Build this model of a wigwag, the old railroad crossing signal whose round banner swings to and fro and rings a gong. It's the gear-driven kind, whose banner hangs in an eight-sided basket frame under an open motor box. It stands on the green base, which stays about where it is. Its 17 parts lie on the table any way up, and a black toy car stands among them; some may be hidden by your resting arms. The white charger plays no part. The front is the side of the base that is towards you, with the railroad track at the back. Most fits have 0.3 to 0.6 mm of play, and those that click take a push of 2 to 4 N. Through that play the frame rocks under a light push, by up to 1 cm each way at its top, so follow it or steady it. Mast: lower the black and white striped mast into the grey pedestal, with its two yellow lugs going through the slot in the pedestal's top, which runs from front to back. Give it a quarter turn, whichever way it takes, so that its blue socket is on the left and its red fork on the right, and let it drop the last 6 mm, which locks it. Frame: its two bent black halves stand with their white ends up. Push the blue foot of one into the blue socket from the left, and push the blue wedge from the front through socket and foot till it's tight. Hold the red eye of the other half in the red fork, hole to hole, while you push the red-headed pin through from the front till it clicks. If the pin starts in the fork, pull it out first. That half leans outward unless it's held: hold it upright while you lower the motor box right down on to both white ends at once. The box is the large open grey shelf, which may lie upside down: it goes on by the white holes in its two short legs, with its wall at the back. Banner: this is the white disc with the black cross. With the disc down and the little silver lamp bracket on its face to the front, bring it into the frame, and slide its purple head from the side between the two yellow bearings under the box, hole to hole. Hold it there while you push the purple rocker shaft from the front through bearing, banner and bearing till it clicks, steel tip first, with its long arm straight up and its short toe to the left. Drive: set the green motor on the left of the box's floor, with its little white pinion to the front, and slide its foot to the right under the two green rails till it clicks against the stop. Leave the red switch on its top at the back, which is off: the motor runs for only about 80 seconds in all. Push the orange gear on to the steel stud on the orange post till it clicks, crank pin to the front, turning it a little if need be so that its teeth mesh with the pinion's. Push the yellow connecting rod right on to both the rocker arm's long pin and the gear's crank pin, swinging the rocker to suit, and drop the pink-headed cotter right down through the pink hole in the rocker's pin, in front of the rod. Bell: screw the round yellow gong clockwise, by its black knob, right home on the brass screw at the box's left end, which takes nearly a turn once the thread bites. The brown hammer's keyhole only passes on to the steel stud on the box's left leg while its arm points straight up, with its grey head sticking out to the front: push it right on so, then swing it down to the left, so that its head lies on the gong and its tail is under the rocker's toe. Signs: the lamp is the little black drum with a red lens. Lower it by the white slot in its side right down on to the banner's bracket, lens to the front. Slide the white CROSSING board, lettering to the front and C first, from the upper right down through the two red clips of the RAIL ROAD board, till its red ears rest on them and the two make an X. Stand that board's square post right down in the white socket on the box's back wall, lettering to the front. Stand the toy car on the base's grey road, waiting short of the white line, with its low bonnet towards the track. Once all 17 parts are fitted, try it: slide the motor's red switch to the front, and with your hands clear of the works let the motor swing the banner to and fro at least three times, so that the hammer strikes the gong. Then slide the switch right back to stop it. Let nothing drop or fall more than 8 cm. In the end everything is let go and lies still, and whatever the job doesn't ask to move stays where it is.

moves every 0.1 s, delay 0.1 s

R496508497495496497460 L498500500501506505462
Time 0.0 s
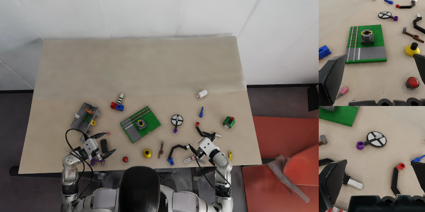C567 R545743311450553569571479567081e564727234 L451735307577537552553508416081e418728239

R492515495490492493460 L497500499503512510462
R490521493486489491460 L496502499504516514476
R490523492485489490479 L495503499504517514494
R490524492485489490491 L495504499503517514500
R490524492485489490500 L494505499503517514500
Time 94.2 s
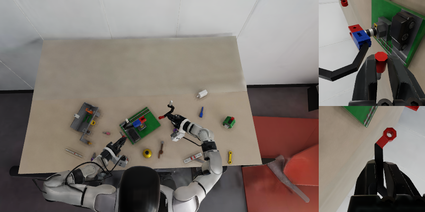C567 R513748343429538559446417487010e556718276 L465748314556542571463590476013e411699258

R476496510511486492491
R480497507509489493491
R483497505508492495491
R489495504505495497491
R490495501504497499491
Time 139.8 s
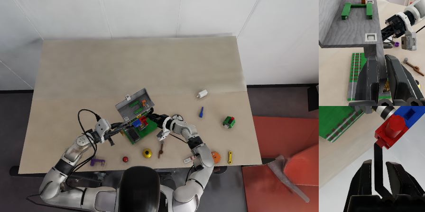C567 R492746342422536551441431458018e549719281 L467719320578536551554502416017e410696255

L501495501
L501496501
L501497501
L501496501
L500498501
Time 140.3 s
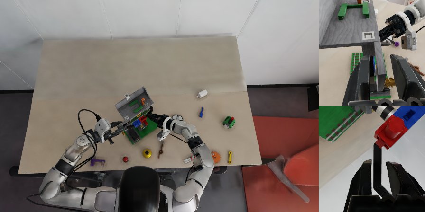C567 R492746342422536551441431458018e549719281 L467718321578536551554503416024e410696255

hold
hold
hold
R510494493500500499512 L494492495
R519488486500501499512 L488485490
R524483480500502499507 L483482484499502500500
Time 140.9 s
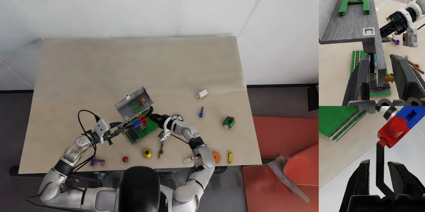C567 R496746340424538552439432459029e552718278 L465720318577540550555500416024e410696253

R522479478500502499500 L482476482502503501500
R523483482500504496500 L478498478498503506500
R523487487500506493500 L478515474493504508500
R518491491499506494500 L483518477493505507500
R519495495499508493500 L486522478493506508500
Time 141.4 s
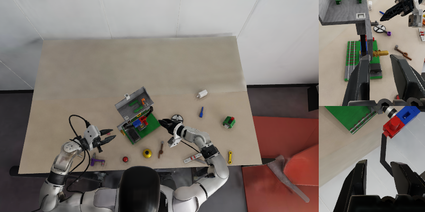C567 R507741333431544557431437464029e562714270 L457718310578543545551498414024e409702246

R523500497499509491500 L488528478491507509500
R523501498499509491500 L489529479491506509500
R527503501499511490500 L492532480490508510500
R531506503499513488500 L494535480490510511500
R525504503499510491500 L496529484491508509500
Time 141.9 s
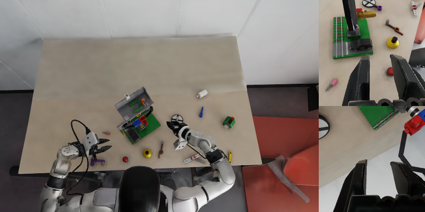C567 R518742331447556564418449477029e566711266 L452729301576557531542494409024e409703243

R526506505499510490500 L497529486491508509500
R533510507499512488500 L498532487490510511500
R528510506499511490500 L498527489491508509500
R531513507499511489500 L497525490492507509500
R534516510499512488500 L497525491492508511500
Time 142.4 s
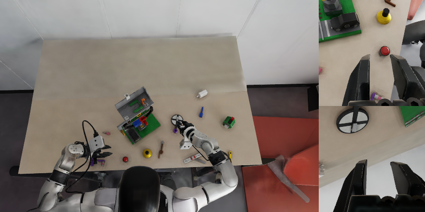C567 R530746333467564570408462491029e567709264 L451740296569571514530489405024e410698247

R532515509499511489500 L498522493493508510500
R532516510499511488500 L496522492493506510500
R533518512498511488500 L496522492493506510500
R531517512498511489500 L496519492493505510500
R533518514499511488500 L498517494494505509500e492539505
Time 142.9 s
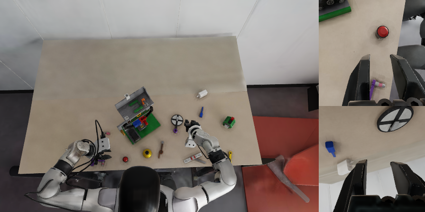C567 R545753337491570571403479509029e566711266 L448751291552585495519483403024e412689255

R534520514499511488500 L497511501498505509500e482562496
R531517514499510489500 L494501512504507511500e483559494
R531518514499510489500 L493493525510510515500e488554500
R531519515499510489500 L490494523509510517500e490551504
R525515512499508491500 L490491524510507514500e491543504
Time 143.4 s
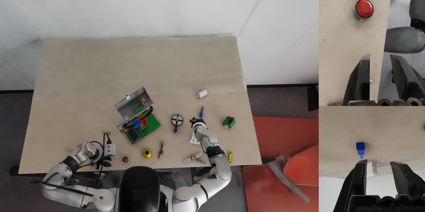C567 R556761342510571570403492521029e563714270 L448759284541589478512472405024e414692260

R517508506500504494500 L485490526511506517500e493532507
R508502502500501497500 L477491524510505521500e494514514
R503500501 L477497513505508524500e495503522
R502500500 L480509494496508523500e496506522
L479513488493507523500e496510522
